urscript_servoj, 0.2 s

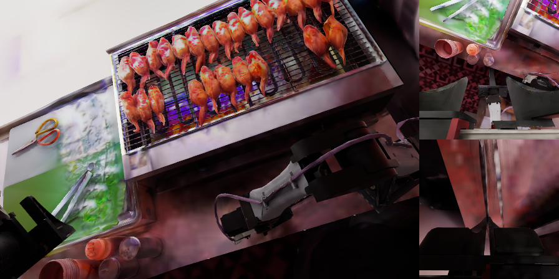R joints 74 126 72 -43 1 -9, 90 -48 43, -3 -13 -99, 99 -13 -1, 4. L joints 12 85 111 -88 5 9, 269 383 422, 47 1 -88, 3 -100 0, 87. Camera 12 -3 890, 44 1 -90, -54 -80 -27
servoj([1.2915, 2.2009, 1.2517, -0.7535, 0.0146, -0.1498]) # right
rq_move(243) # right
servoj([0.2060, 1.4842, 1.9299, -1.5368, 0.0822, 0.1561]) # left
rq_move(0) # left

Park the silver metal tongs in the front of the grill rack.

servoj([1.3154, 1.9911, 1.2738, -0.7791, 0.1144, -0.1634]) # right
rq_move(255) # right
